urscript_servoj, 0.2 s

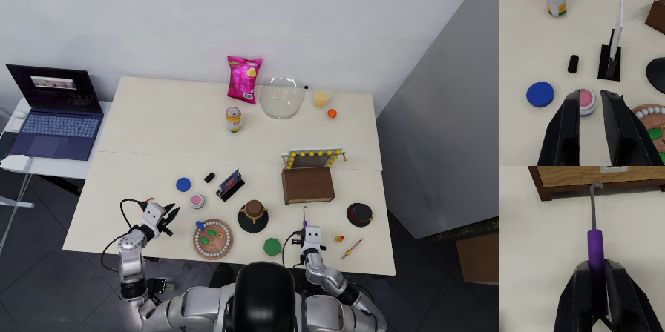R joints 3 -56 26 -47 70 26 -55, 239 -157 48, 79 4 -61, 5 -100 0, 12. L joints 17 58 48 -20 -45 44 -53, 257 284 173, 77 -48 -42, -52 -85 0, 16. Camera 56 42 1001, 40 2 -92, 7 -100 1
servoj([0.0537, -0.9845, 0.4515, -0.8271, 1.2235, 0.4519, -0.9607]) # right
rq_move(219) # right
servoj([0.2932, 1.0070, 0.8435, -0.3466, -0.7928, 0.7726, -0.9209]) # left
rq_move(206) # left

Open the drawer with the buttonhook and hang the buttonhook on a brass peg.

servoj([0.0889, -1.0629, 0.3781, -0.7919, 1.2446, 0.4165, -0.8361]) # right
rq_move(255) # right
rq_move(201) # left
